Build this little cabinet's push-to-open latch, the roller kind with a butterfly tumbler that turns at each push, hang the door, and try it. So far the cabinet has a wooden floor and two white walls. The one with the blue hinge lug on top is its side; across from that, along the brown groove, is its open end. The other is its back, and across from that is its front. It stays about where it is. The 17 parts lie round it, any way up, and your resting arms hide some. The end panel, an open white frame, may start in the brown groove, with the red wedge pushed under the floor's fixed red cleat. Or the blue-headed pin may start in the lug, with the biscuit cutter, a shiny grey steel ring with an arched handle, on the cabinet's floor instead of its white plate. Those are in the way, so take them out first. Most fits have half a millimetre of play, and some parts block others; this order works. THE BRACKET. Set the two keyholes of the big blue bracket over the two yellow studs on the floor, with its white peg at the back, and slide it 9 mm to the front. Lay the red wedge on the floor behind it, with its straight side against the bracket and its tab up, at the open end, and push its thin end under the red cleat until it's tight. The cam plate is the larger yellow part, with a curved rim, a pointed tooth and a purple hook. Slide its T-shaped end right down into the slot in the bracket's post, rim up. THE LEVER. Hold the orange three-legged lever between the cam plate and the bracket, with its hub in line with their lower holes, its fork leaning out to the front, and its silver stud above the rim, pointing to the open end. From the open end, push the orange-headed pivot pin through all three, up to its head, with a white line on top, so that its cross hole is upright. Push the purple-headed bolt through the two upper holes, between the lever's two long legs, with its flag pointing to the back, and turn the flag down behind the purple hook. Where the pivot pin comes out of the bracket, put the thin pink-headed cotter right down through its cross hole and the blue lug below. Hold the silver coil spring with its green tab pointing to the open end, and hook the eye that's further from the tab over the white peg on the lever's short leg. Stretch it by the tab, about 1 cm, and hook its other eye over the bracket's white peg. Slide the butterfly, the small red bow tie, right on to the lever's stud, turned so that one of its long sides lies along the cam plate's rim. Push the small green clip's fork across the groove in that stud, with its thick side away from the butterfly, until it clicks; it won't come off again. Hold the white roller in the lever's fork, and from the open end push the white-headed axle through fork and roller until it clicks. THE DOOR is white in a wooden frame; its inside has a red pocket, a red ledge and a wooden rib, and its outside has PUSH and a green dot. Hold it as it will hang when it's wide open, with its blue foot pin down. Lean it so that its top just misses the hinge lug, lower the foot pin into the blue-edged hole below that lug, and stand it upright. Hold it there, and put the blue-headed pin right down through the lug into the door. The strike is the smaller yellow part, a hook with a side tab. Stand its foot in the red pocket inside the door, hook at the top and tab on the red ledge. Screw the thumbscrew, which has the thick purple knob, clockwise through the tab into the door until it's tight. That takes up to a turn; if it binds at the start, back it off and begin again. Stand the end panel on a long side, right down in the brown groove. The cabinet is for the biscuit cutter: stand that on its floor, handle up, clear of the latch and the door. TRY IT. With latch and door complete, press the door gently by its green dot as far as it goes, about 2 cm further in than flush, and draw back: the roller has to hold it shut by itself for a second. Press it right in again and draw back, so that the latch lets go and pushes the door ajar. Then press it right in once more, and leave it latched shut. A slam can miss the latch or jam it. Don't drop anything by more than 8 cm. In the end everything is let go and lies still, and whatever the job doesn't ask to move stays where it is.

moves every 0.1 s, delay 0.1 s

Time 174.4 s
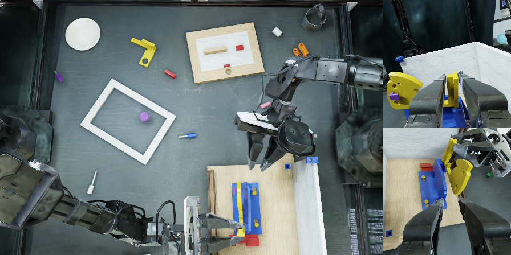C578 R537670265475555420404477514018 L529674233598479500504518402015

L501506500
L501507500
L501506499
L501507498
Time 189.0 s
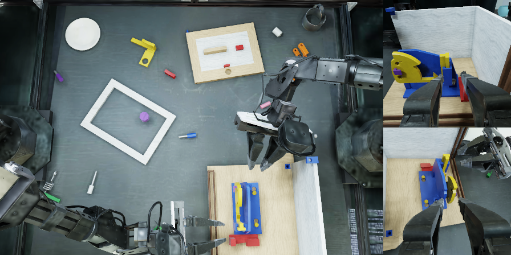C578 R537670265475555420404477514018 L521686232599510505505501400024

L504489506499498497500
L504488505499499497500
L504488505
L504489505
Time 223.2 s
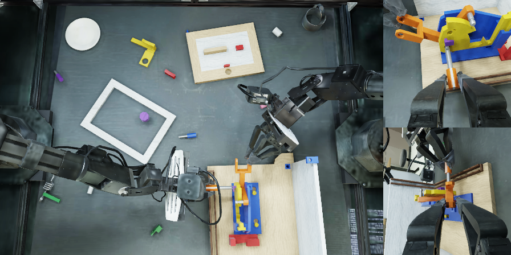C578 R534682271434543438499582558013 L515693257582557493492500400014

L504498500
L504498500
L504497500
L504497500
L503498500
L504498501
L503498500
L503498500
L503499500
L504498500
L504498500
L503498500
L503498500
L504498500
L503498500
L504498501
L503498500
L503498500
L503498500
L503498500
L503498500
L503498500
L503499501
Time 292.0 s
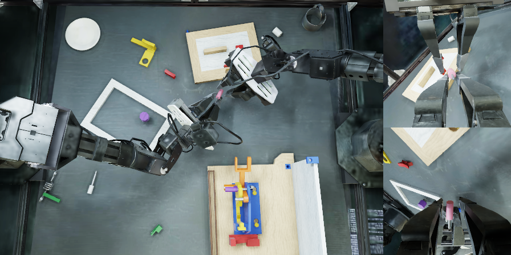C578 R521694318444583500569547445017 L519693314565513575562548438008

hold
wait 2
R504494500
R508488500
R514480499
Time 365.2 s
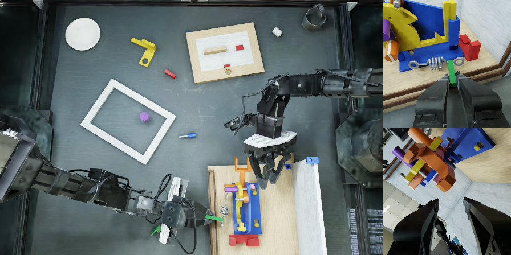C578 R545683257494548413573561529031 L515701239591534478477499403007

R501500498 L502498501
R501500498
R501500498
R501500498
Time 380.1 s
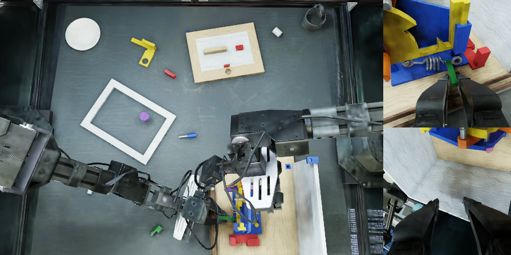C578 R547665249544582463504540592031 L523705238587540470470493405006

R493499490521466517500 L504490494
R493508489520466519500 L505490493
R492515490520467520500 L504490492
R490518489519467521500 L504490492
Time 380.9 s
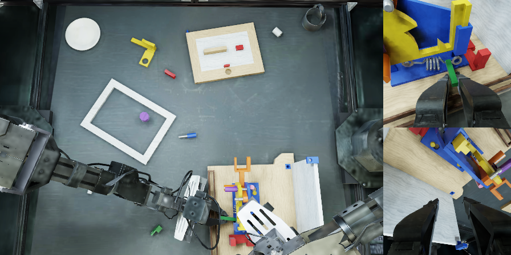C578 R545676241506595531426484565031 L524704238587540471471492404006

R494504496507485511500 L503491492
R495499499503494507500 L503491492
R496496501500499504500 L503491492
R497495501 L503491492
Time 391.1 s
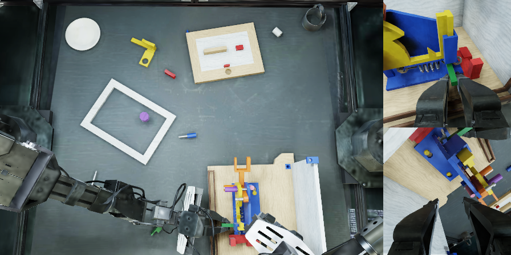C578 R543677240492593536420473554031 L525702234593532482481498402006

L501501506
L501501506
L501501506
L501501505
L501502505
L501501505
L501501505
L501501505
L501501506
L501501505
L501501506
L501501505
L501501505
L501501506
L501501506
L501501506
L501501505
L501501505
L500501504
L501500504
L501501504
L501501504
L501501505
L502502505
L502501505
L503501505
L503501506
L504501506
L504501506
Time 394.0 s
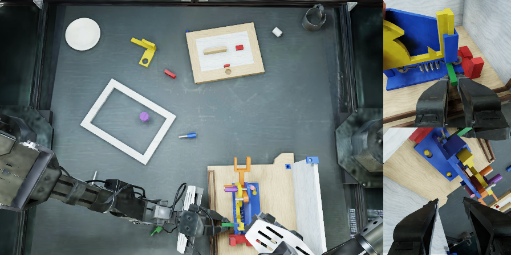C578 R543677240492593536420473554031 L525703235593532481481499402006

L505500506
L506499505
L507498506
L507498506
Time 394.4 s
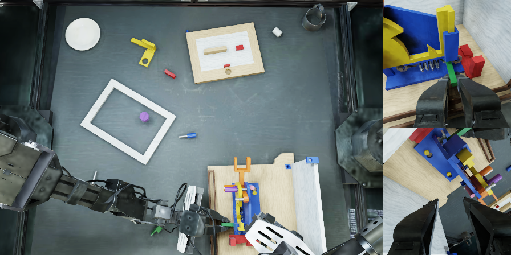C578 R543677240492593536420473554031 L525704235593533481480499402005

L507497506
L507495506
L506495506
L506495506
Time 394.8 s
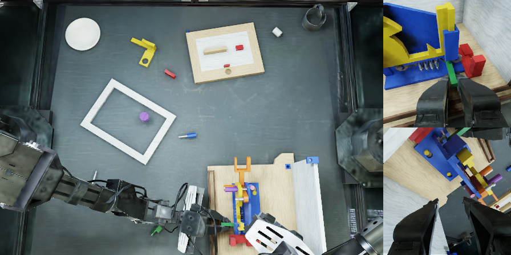C578 R543677240492593536420473554031 L525704235592533481480499402005

L506495506
L506495506
L506495506
L506495506
L505495506
L503496506
L502496505
L501495505
L500496505
L499497504
L498497504
L497498503
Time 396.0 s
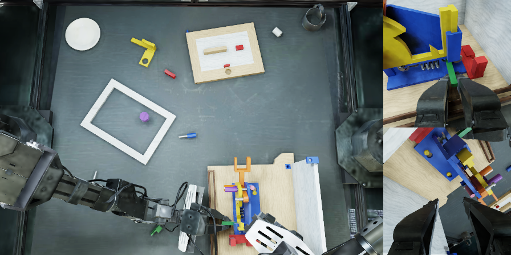C578 R543677240492593536420473554031 L526704235593532482481499402005

L497498502
L497498501
L498497501
L497499500
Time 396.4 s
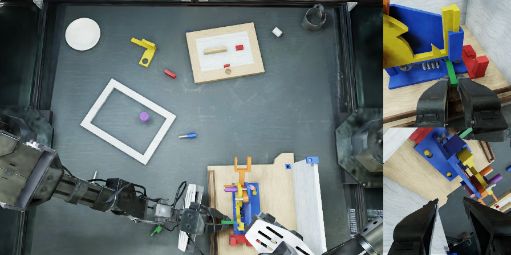C578 R543677240492593536420473554031 L525704236593532482482498402005

L497498500
L497499500
L497499501
L498497501
L498498500
L498497500
L498497500500500500505
L498497499
L499497499
L499496499
L499497499
L499496500
L499497500
L499497499
L499497500
L499497499
L499497500
L499497500
L499497499
L499497499
L498497499
L499496498
L499496498
L499495496
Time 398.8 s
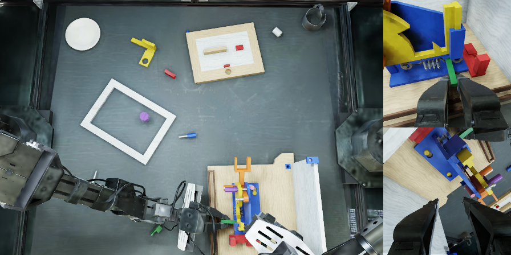C578 R543677240492593536420473554031 L525704236593533483482498402005

L500495495
L499495495
L499495494
L499494494
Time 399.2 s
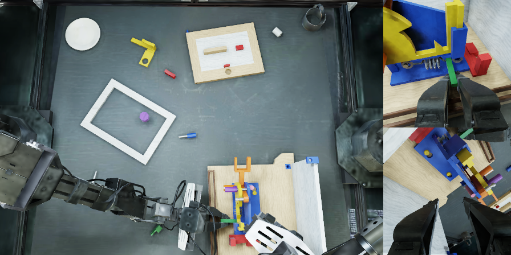C578 R543677240492593536420473554031 L525704236593533483483498401005

L499494494
L500494493
L500494493
L499495493
L499494493
L499495493
L499494493
L499495493
L499494493
L499494493
L499494493
L500494493
L500494494
L499495494
L500494494
L500494495
L500494495
L500495495
L500495495
L500494495
L500495496
L500496497
L500497498
L500498499
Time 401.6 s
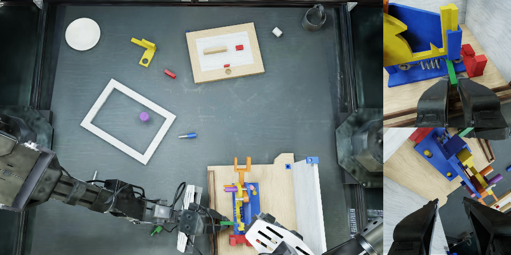C578 R543677240492593536420473554031 L525703235593533483482498402005

L501498500
hold
L501498499
L502499499
L503498499
L503499499
L503499500
L503500500
L503501500
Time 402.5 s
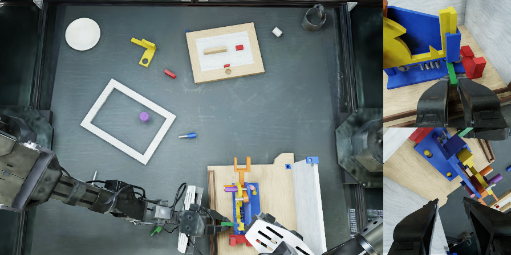C578 R543677240492593536420473554031 L525703235593533483482498402005

L504501500
L504501501
L505501501
L505502501
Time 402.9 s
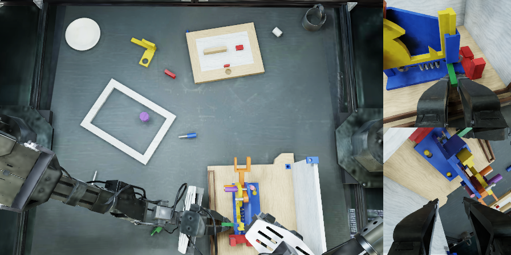C578 R543677240492593536420473554031 L525703235593533482482498402005

L506501501
L507501502
L507501502
L507500502
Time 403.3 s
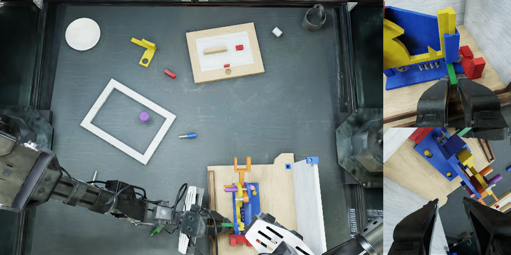C578 R543677240492593536420473554031 L525703234593533482482498402005

L507501502
L507501502
L507500503
L506501503
L506501502
L506501503
L506500503
L506501502
L505501502
L505500503
L504500503
L503500502
L502501503
L501501503
L501502502
L501502503
L500504503
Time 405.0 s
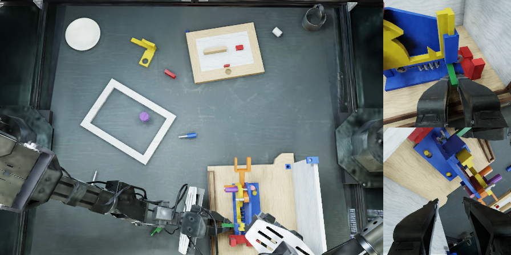C578 R543677240492593536420473554031 L526703234593533482482498402005

L501505504
L501505504
L501505504
L500505504
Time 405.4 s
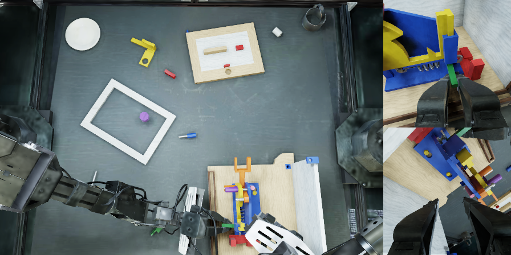C578 R543677240492593536420473554031 L526703234593532482482498402004

L501505504
L500505504
L500505504
L500505504
L501505504
L499505504
L498505504
L498505504
L497505503
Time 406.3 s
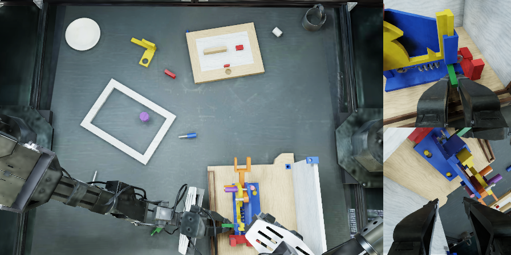C578 R543677240492593536420473554031 L526703234593532482482498402004

L497506503
L498505504
L498506503
L498505503
L498505503
L498505503
L498505503
L498505503
L498505503
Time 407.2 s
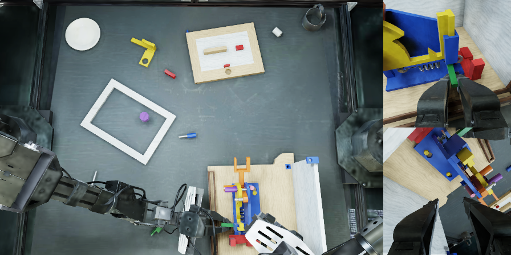C578 R543677240492593536420473554031 L525703234593531482482498402004

L499504503
L499504502
L499504501
L499505502
L499504501
L499505502
L499504501
L500503502
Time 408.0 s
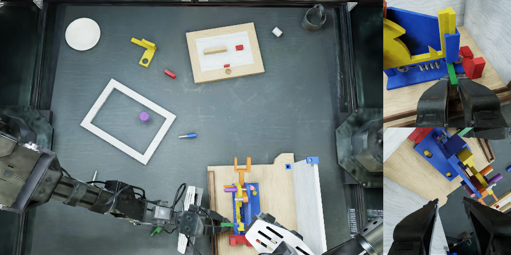C578 R543677240492593536420473554031 L525703235593532482482498402004

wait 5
L500501501
L500501501
L500502501
L500503501
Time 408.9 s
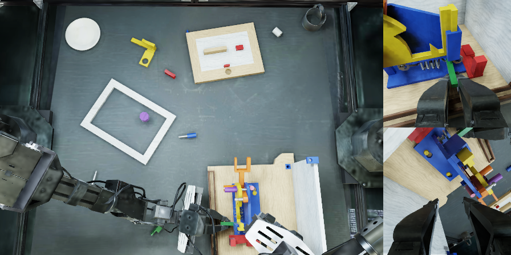C578 R543677240492593536420473554031 L525704235593532483482498402004

L501501500
L501500500
L502499500
L503499500
L503499500
L504499501
L505499501
L505499500
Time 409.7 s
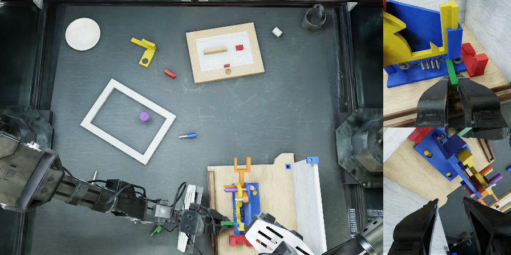C578 R543677240492593536420473554031 L525704235593533482482499402004

L504499500
L504498500
L504498500
L504498500
L504499500
L504499500
L503499500
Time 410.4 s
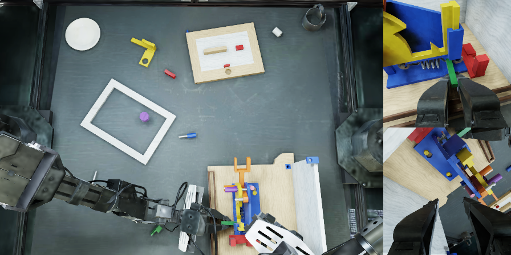C578 R543677240492593536420473554031 L526704235593533482482498402004

L502499500
L502499500
L502499500
L502498500
L502497500
L502498500
L502497500
L502496499
L502496499
L502495499
L502494499
L502494499
L502494500
L503492500
L502492499
L502493499
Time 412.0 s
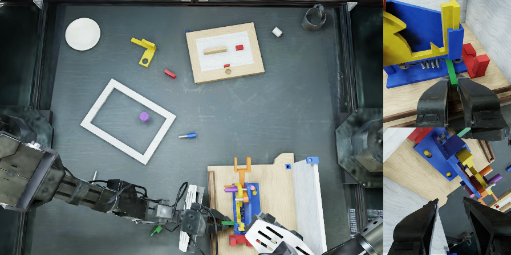C578 R543677240492593536420473554031 L526705235593533483482498402004

L502492499
L502492499
L502493499
L503492500
L502492499
L502493499
L502493499
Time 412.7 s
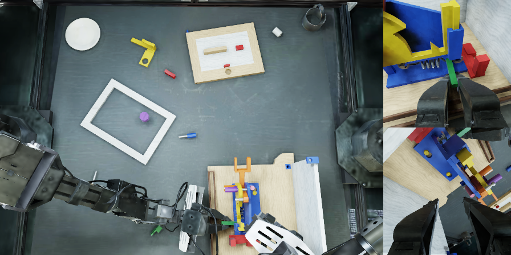C578 R543677240492593536420473554031 L526705235593534483482498402004

L502493499
L502493499
L502493499
L502493499
L502493499
L502494499
L502494499
L502493499
L502493499
L502494499
L502494499
L502495500
L501495499
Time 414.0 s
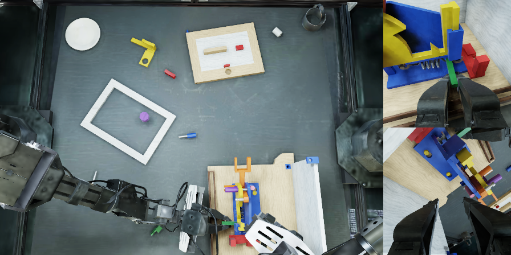C578 R543677240492593536420473554031 L526704235593533483482498402004

L500498500
L501497500
L501498500
L501498499500499499500
L502498500500497499500
L503498499500497499500
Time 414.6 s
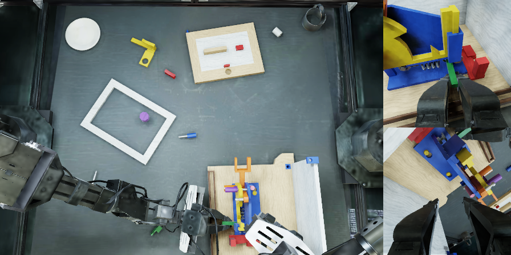C578 R543677240492593536420473554031 L526704235593533483483499401004

L503499498499497499500
L503500499499497499500
L503501499500497500500
L504500499500496499500
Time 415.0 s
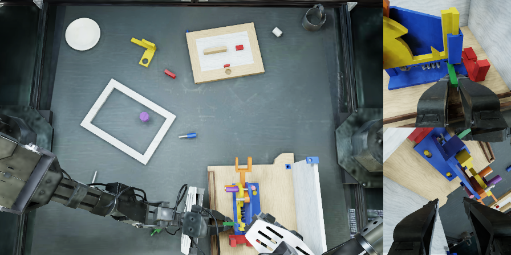C578 R543677240492593536420473554031 L527703235593533486486498401004

L504502499500496500500
L504502499500496499500
L504503499500497499500
L502504498
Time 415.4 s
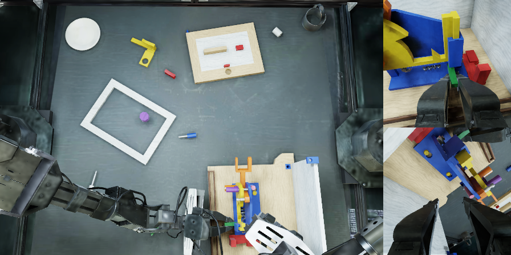C578 R543677240492593536420473554031 L527702235594533491491499400004

L502503498
L501503498
L501504498
L502503498
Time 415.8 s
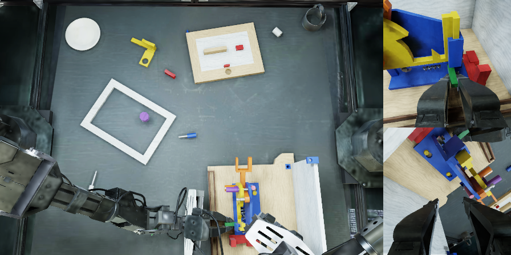C578 R543677240492593536420473554031 L527702235594532492492499400004

L502503498
L501504498
L501504498
L502503498
L501504498
L502504499
L501504498
L499503500500500500514
L496501501
L496502501
L496503503500500501496
